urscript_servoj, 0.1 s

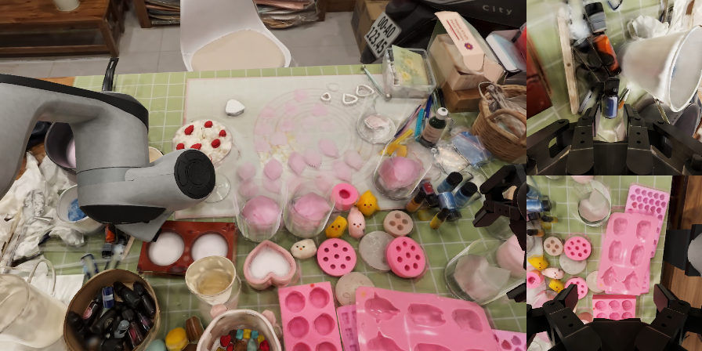R joints 1 -40 1 -154 0 112 45, 322 -296 299, -4 -1 -100, -100 -2 4, 85. L joints 7 31 -24 -123 81 130 78, 577 253 55, 34 56 -76, 25 72 64, 28. Camera 186 0 721, 54 -4 -84, -7 -100 0
servoj([0.0115, -0.6944, 0.0166, -2.6940, 0.0037, 1.9579, 0.7929]) # right
rq_move(0) # right
servoj([0.1293, 0.5332, -0.4104, -2.1398, 1.4152, 2.2669, 1.3535]) # left
rq_move(170) # left

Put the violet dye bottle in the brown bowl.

servoj([0.1313, 0.5645, -0.3936, -2.1179, 1.4420, 2.2807, 1.3454]) # left
